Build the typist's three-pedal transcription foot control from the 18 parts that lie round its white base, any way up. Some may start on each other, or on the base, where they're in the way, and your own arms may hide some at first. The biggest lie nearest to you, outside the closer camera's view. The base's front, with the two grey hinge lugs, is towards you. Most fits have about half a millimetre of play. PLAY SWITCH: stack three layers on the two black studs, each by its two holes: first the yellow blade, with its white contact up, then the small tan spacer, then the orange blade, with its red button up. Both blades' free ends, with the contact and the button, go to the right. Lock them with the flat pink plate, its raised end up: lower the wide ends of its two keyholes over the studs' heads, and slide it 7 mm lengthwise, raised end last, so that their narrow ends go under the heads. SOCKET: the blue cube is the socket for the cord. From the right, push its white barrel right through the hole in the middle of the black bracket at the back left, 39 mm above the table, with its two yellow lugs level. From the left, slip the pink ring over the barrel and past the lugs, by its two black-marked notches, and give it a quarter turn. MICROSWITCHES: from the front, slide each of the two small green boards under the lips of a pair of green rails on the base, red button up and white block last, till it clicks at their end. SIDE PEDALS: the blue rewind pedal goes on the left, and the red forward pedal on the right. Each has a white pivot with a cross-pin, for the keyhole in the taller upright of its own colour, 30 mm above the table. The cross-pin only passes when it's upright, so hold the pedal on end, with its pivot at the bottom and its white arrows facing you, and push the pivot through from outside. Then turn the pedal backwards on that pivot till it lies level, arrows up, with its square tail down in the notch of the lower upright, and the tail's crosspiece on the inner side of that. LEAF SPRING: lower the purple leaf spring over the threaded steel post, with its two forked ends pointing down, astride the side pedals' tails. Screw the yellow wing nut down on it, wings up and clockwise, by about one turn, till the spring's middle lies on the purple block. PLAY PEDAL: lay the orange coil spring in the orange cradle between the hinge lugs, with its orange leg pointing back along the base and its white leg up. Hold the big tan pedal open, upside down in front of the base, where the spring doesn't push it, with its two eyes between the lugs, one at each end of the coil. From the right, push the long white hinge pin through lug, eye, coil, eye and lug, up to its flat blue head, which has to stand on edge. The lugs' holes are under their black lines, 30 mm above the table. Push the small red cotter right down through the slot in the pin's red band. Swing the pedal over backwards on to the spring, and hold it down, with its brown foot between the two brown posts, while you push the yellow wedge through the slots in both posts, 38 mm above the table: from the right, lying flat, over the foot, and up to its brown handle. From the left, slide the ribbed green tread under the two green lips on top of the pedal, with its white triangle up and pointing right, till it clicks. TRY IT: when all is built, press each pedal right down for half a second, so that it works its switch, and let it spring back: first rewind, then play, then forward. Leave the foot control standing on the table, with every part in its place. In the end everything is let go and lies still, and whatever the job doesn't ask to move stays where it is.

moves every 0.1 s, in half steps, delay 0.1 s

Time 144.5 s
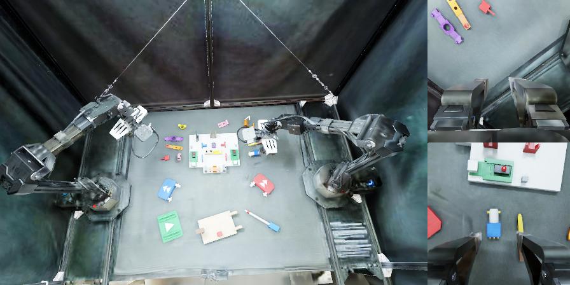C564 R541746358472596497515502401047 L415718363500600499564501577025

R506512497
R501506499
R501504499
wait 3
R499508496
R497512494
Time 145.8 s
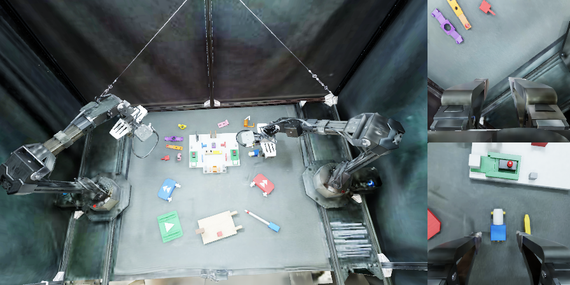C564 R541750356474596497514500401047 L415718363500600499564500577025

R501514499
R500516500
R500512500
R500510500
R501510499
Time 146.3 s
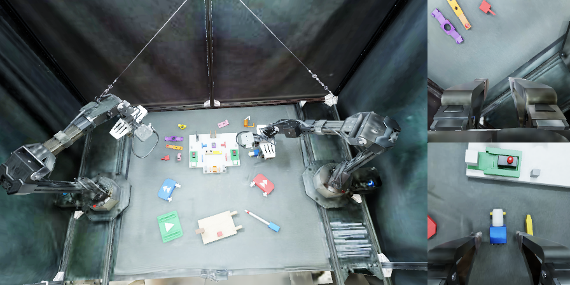C564 R541753356474596497514500401047 L415718363500600499564500577025

R500508500
R500506500
hold
hold
hold
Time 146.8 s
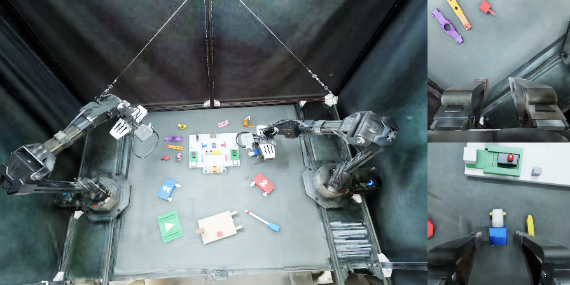C564 R541754356474596497513500401047 L415718363500600499564500577025

hold
hold
hold
R500500500500500500460
R500500500500500500460
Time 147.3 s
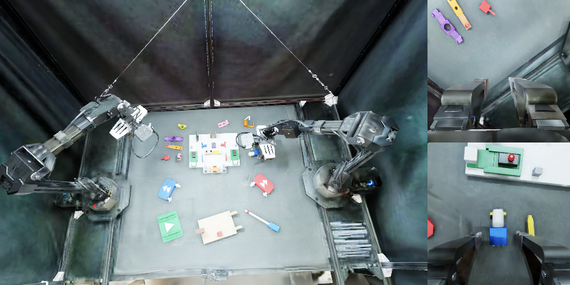C564 R541755356474596497514500401040 L415718363500600499564500577025

R500500500500500500467
R500500500500500500477
R500500500500500500477
R500500500500500500477
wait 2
R500496500
R500490500
R500480500
R500472500
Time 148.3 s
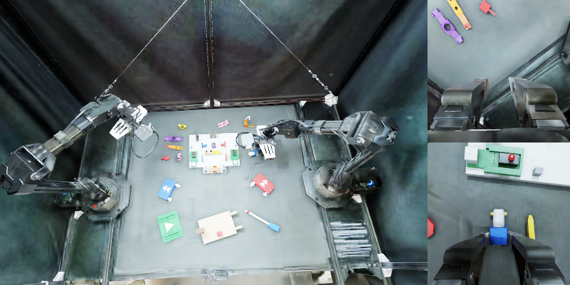C564 R542754356474597496514500401024 L415718363500600499564500577025

R496460504
R493454507
R488456508
R490460509
R490466509
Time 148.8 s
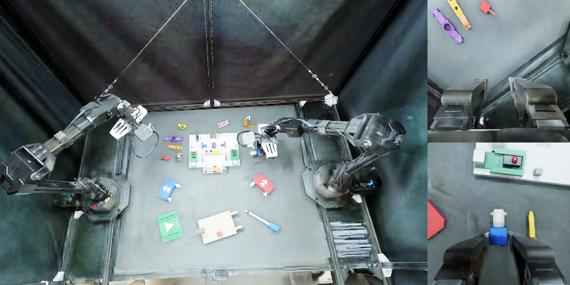C564 R543749355476597495515499401024 L415718363500600499564500577025

R490470509
R490478509
R490480509
R490482509
R490482509
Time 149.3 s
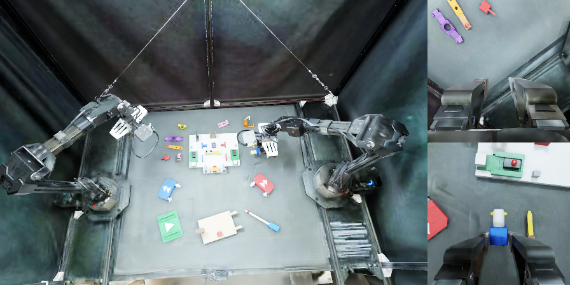C564 R543747355476597495515499401024 L415718363500600499564500577025

R490484509
R488484511
R490484509
R490484509
R490484509
R490484509
R490484509
R490484509
R490484509
R490484509
R490484509
R490484509
R490484509
R493488507
R494490505
R495490507
R494490505
R494490505
R495490507
R494490505
R494490505
R475484514
R458476525
R439474531501504504490
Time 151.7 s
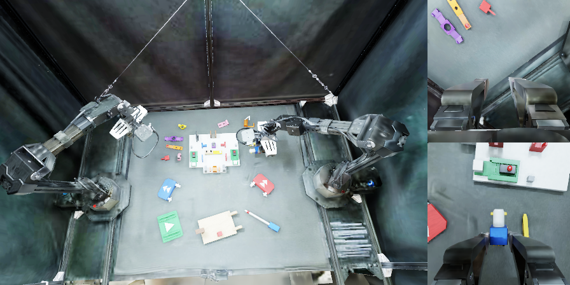C564 R540745357474597496515500401024 L415718363500600499564500577025

R429474534
R435478529
R433476530500504503490
R426474531
R430476530501504504490
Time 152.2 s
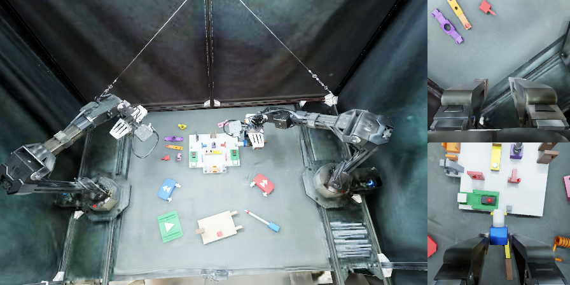C564 R525740364472596496512500401024 L415718363500600499564500577025

R429476529
R425474530501504504490
R426474528501504504490
R425474527501504504490
R422474527501504504490
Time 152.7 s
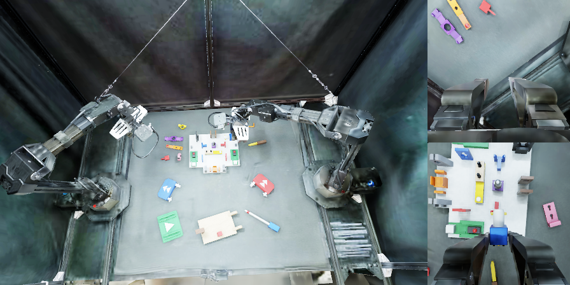C564 R512737369471596497509500400024 L415718363500600499564500577025

R426474523501504504490
R424474523501504507490
R421474525501506507490
R424474523503506506490
R450478516501504504490
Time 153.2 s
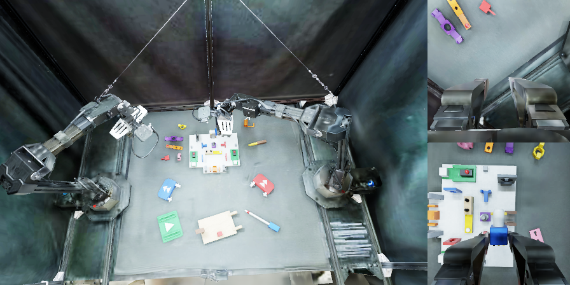C564 R496734374469595498505499400024 L415718363500600499564500577025

R463494509
R465506509503502506490
R467508511503504506490
R473500508503502506490
R478498506
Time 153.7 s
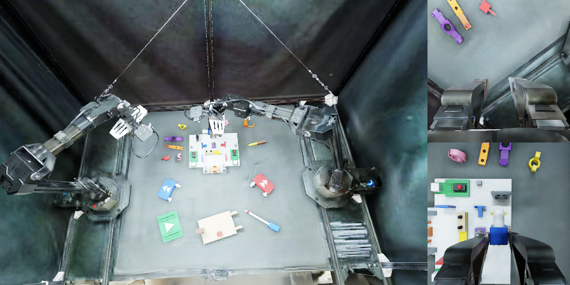C564 R489737375469595498504499400024 L415718363500600499564500577025

R483500505
R484498503
R484500503
R487494504
R486494502
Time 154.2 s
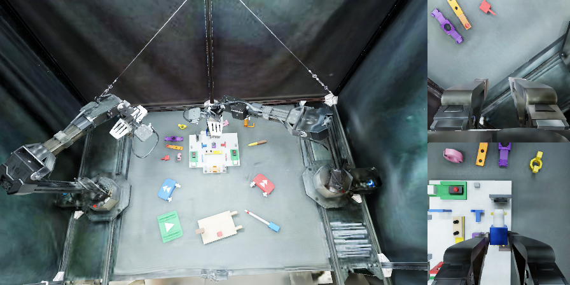C564 R488740376468595498504499400024 L415718363500600499564500577025

R484494503
R484492503
R486488502
R489484502
R490484504
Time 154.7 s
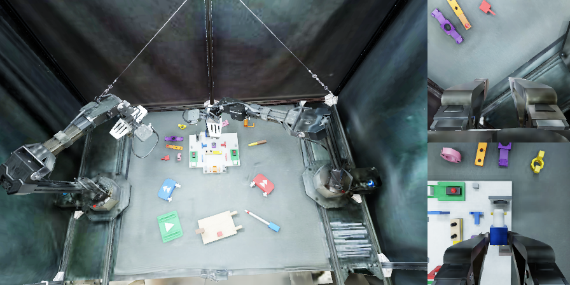C564 R487742376468595498504499400024 L415718363500600499564500577025

R491484502
R491484502
R490484501
R491482502
R491484502
R491484502
R490484504
R490484504
R491482502
R493486501
R494486503
R493486501
R493486501
R494486503
R494486503
R493486501
R493486501
R494486503
R493486501
R494486503
R493486501
R494486503
R489484502
R483484502504502504490
R486490502
R490498501503500500490
R491502502
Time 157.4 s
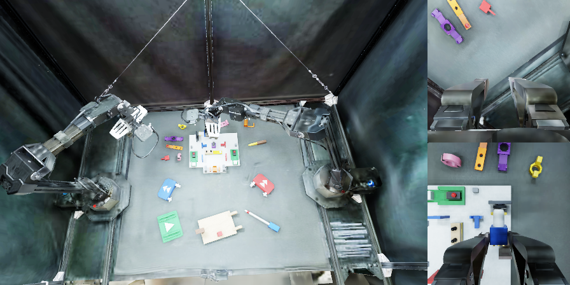C564 R485742376467595499504500400024 L415718363500600499564500577025

R493504504501502499490
R491504502501502499490
R493504504501500499490
R494504503501500499490
R491502502501500499490
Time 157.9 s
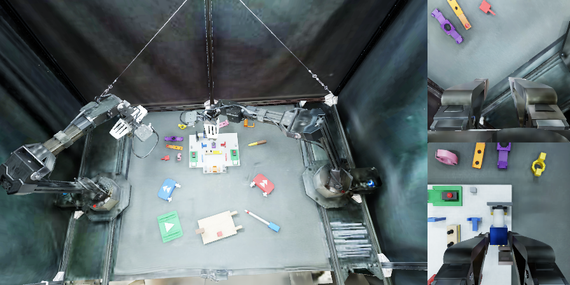C564 R484745376470595499503500400024 L415718363500600499564500577025

R491498502502500496490
R494496505503500495490
R496492504
R497488503
R499494501
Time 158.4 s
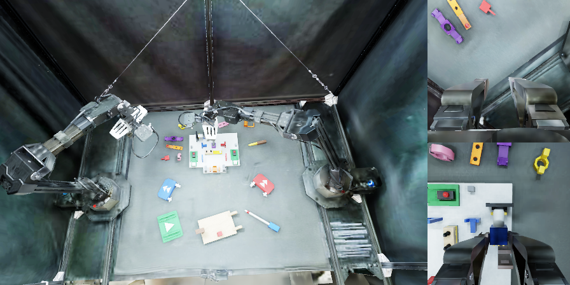C564 R484747376474596500504501400024 L415718363500600499564500577025

R499496501500500500490
R500498500
hold
R499492501
R499492501
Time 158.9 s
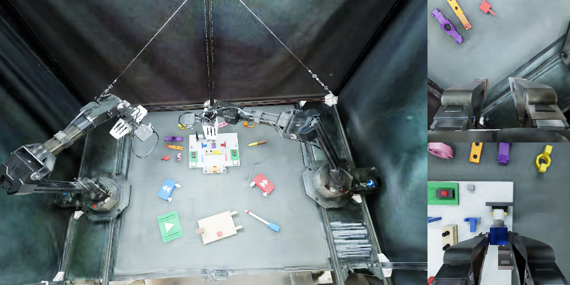C564 R484748376475597500504501400024 L415718363500600499564500577025

R499492501
R499492501
R499492501
R499492501
R499492501
R499492501
R499492501
R499492501
R499492501
R499492501
R499492501
R499492501
R499492501
R499492501
R499492501
R499492501
R499492501
R497492500
R499492501
R499492501
R499492501
R499492501
R499492501
R497490503
R494488503
R496488501
R497490503
R497494503
R499494501
R499496501
hold
R499496501
R499496501
R499496501
R499496501
R500496500
hold
hold
R499496501
R499496499
R501498501
hold
R499496501
hold
R499496501
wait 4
R497502500
R493506498
R490504498
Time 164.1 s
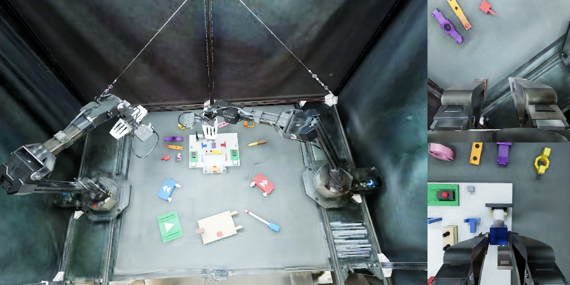C564 R484747376474597500504501400024 L415718363500600499564500577025

R489504497
R490504498
R492504500
R490504498
R490504495
